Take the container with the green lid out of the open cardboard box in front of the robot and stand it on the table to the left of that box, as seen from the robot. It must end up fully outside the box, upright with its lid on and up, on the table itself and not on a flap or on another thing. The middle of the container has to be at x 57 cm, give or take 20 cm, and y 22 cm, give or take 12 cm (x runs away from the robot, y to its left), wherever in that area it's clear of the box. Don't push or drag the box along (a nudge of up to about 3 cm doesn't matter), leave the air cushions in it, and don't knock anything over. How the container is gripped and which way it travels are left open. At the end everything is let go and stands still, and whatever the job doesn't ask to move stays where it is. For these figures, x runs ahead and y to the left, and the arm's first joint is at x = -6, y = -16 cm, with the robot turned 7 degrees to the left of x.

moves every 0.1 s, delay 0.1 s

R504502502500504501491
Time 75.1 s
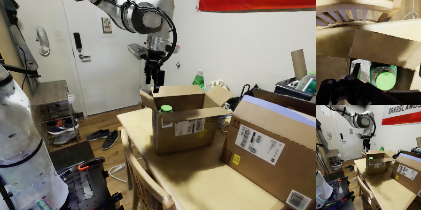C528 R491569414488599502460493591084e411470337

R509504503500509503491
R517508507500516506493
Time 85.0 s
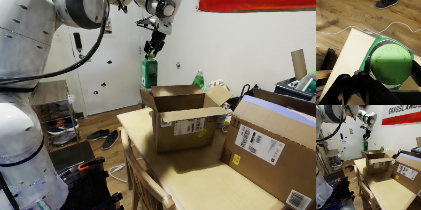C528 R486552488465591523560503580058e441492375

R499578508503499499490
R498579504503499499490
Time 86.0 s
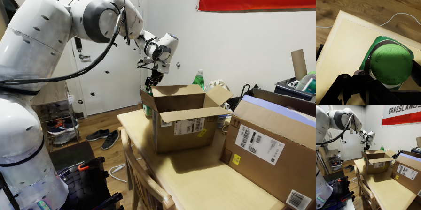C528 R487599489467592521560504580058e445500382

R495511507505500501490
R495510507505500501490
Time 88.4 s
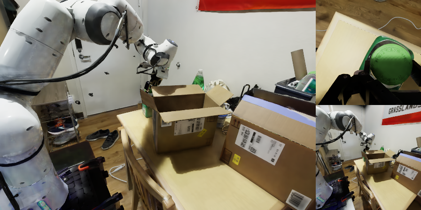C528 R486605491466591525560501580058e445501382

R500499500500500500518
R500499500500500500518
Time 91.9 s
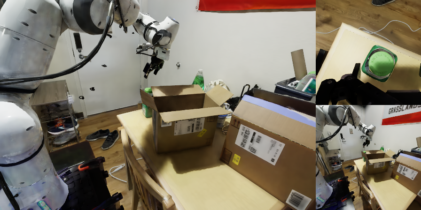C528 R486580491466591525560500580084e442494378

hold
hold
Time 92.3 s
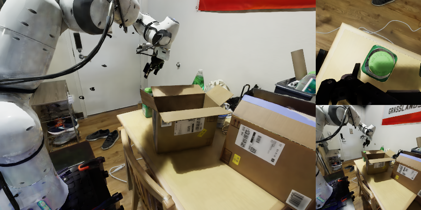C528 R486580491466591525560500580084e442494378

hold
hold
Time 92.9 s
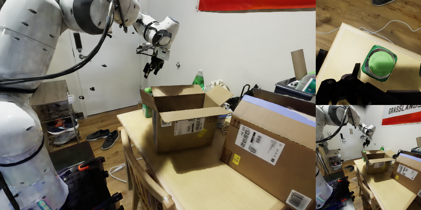C528 R486580491466591525560500580084e442494378

done
